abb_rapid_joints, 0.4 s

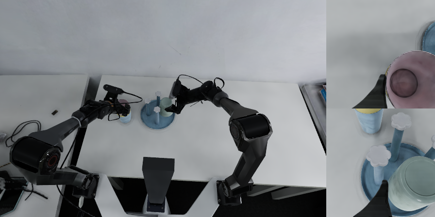R joints 18 106 -69 56 46 -95, 361 -40 143, 16 68 -71, 97 -23 0, 72. L joints -17 81 -43 1 19 -1, 334 191 135, 57 -18 -80, -30 -95 0, 75. Camera -142 -15 900, 53 1 -85, 5 -100 2
T_ROB_R: MoveAbsJ [18.2,105.7,-69.2,55.8,46.5,-94.7], vmax, fine, tool0;
T_ROB_R: g_MoveTo 72.0;
T_ROB_L: MoveAbsJ [-17.2,81.0,-43.1,0.6,19.3,-1.1], vmax, fine, tool0;
T_ROB_L: g_MoveTo 74.7;

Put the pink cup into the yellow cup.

T_ROB_R: MoveAbsJ [19.4,108.5,-70.2,58.1,44.8,-96.5], vmax, fine, tool0;
T_ROB_R: g_MoveTo 71.7;
T_ROB_L: MoveAbsJ [-17.2,82.7,-42.2,1.1,17.5,-1.5], vmax, fine, tool0;
T_ROB_L: g_MoveTo 69.7;
